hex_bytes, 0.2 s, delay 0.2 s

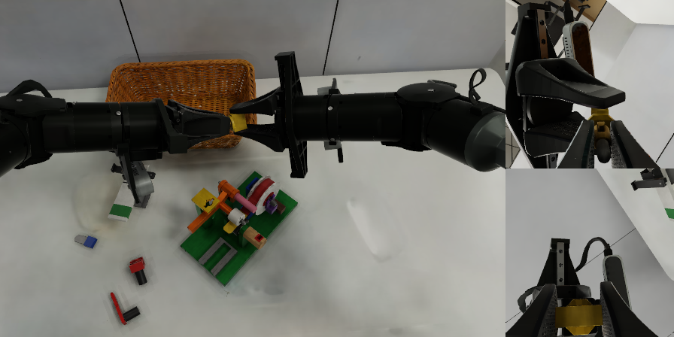R -13 426 338, -92 32 24, 16 83 -53, 23. L -46 419 322, 92 30 27, -39 54 74, 9. Camera 684, 0 85 52, 100 0 0

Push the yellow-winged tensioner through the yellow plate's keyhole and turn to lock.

7FC80A7F1800800800FFF800800800800800800C16
